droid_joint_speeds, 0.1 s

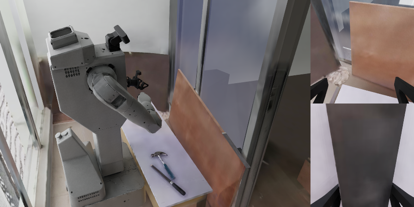R joints -38 1 88 72 49 -8 68, 357 288 29, 5 17 -98, 33 93 18, 62. L joints -29 8 24 -119 16 26 4, 434 463 232, 91 21 -36, 23 -97 0, 89. Camera -225 -1433 1402, 31 77 -56, 93 -37 0

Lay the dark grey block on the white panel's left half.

[0.03, 0.03, 0.02, -0.12, 0.01, 0.06, -0.16, 0.77, 0.00, 0.00, 0.00, 0.00, 0.00, 0.00, 0.00, 0.01]
